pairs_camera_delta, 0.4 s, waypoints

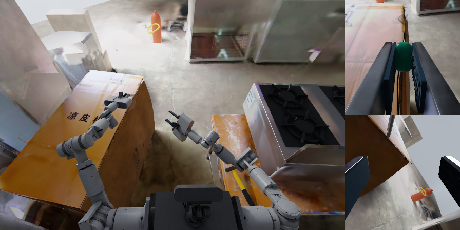R -24 10 1094, -67 -52 52, 34 -85 -41, 60. L -350 -151 1218, 17 -46 87, 98 14 -12, 11. Camera 1106, 0 -63 -78

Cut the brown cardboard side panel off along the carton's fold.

R: position x=-1 y=-1 z=-2 rotation rx=+0.6 ry=+0.0 rz=-0.3 | L: position x=+4 y=-13 z=+16 rotation rx=-0.8 ry=-0.1 rz=-0.1 grip=-11
